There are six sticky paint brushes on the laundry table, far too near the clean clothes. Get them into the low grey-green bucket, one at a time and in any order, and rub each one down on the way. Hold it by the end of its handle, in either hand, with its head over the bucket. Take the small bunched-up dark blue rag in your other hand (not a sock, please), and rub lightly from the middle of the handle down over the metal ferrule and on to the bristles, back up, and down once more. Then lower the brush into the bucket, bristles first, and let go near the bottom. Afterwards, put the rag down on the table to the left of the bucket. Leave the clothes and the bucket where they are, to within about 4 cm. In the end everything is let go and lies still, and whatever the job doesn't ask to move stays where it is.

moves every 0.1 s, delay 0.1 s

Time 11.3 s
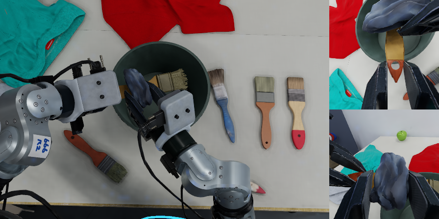C573 R489656306443505582581522555035e536683255 L477660303550579537525528407018e432643259

R494502502 L500496503
R494503502 L500497503
R496501502 L500497502
R496501502 L500497501
R495504502 L500497501
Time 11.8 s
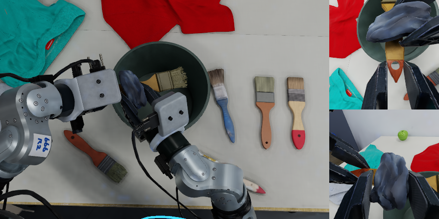C573 R487658307443504582581522555035e537684254 L477660304549578538526528408018e432644260

R496503502 L501498501
R497503502 L501498500
R498503501 L502498500
R498503501 L502498499
R498503501 L502498499
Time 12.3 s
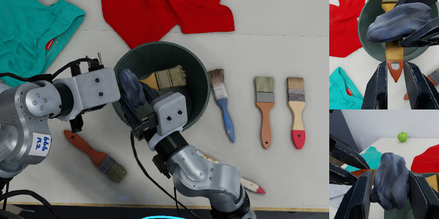C573 R487658307444502583581523554035e537684253 L477660304549578538527528408018e432644260

R498503501
R498503501
R498503501
R503503502 L501499500501501499490
R508503504 L501499500501501498490
R515506506 L501499500502501497490
R522510510 L500500500501501497490
R530514515498501497490 L499500500501500497490
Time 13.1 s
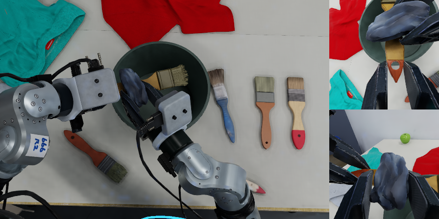C573 R488657307441500581578523557035e540684253 L478659304552577538526529408018e432644259

R534516517498502498490 L499499501502500497490
R535518518498502498490 L498499501501500497490
R533517517 L498501501501500497490
R533516519499504499490 L497501501501499497490
R532518519499505499490 L496501501501498497490
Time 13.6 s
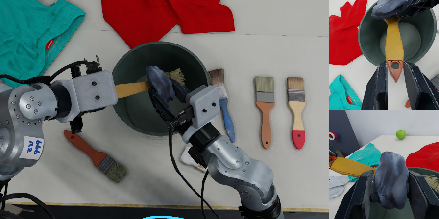C573 R501664312440503580578522558035e551685249 L478659304556573538524529408018e431646258

R518508511 L497501502501499497490
R514505509 L497501502
R505500504 L497502501500499497490
R499498502 L497504501499499497490
R490494497 L497504501500499497490
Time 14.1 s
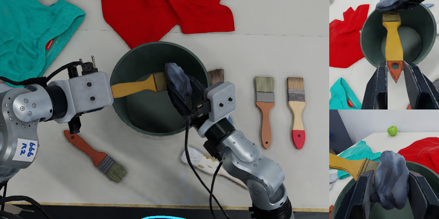C573 R507668315442504581580523556035e555686247 L478658304560570539525530408018e430648257

R482491493 L498503501500500497490
R473487488 L498503501500500497490
R468486485 L499503500499500497490
R465487483 L499504500499500497490
R466487483 L499504500499500497490
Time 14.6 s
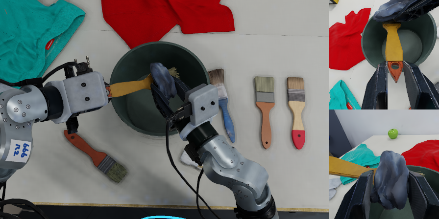C573 R499664313445503583582523553035e548686249 L478658304563567539526530408018e430650256

R469488484 L499504501500500497490
R473489486 L499504500500500497490
R480493490 L499504500499500497490
R485495492 L499503500499501497490
R495499497 L499503500499501497490
